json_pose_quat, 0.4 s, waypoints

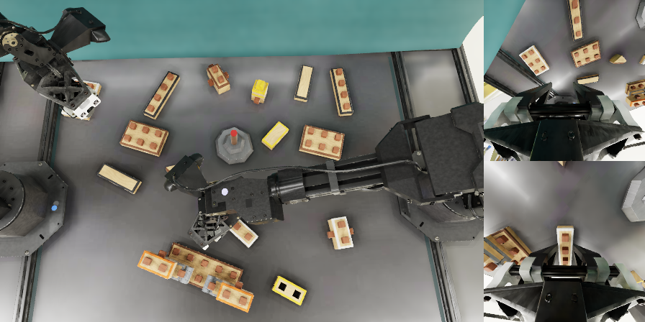R -34 17 12, -1 -1 -100, 72 -70 0, 30. L 182 297 146, 2 -1 -100, -65 -76 -1, 50. Camera -120 -7 704, 29 -2 -96, -3 -100 1
{"right": {"position": [-0.034, 0.017, 0.012], "rotation": [0.005, 0.921, 0.390, -0.005], "gripper": 0.030}, "left": {"position": [0.182, 0.297, 0.146], "rotation": [0.001, -0.937, 0.349, -0.011], "gripper": 0.050}}

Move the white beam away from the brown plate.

{"right": {"position": [-0.036, -0.005, 0.058], "rotation": [0.007, 0.849, 0.528, -0.004], "gripper": 0.000}, "left": {"position": [0.182, 0.296, 0.146], "rotation": [0.002, -0.937, 0.348, -0.011]}}
